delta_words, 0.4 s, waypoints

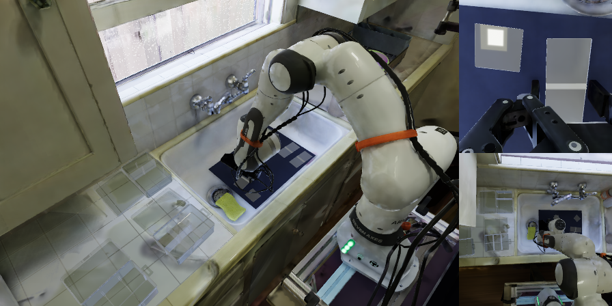R 74 1015 815, 1 100 1, -75 0 66, 56. Camera 868, 0 73 69, 100 0 0

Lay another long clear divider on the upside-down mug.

R left 2 down 19 away 7 tipaway 1 open 1
